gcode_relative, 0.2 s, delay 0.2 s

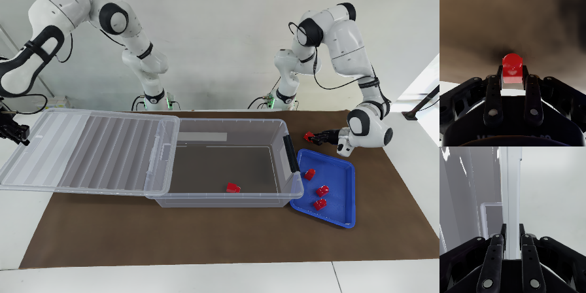R 536 -784 217, 1 -3 -100, -4 -100 3, 20. L 367 470 29, -58 -41 -70, 58 -82 1, 31. Camera 1050 -68 864, -60 4 -80, 3 100 3

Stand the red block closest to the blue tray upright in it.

T1 G91 G1 X1.3 Y22.8 Z0.1 A0.0 B0.0 C0.0 S0.0
T2 G91 G1 X12.5 Y-1.8 Z8.6 A-2.4 B-4.5 C-2.4 S0.0
